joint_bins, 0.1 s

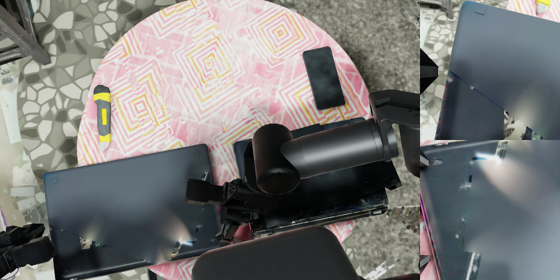R joints -55 -28 104 -108 -80 52 -21, 168 12 18, -14 32 -94, 93 -28 -24, 95. L joints -78 92 -140 -97 6 -9 -2, 222 445 27, 37 -27 -89, -93 -13 -35, 0. Camera 148 45 1139, 18 -4 -98, -19 -98 0

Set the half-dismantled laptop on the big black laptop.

124 125 124 119 117 133 120 225 125 144 138 115 121 131 114 0
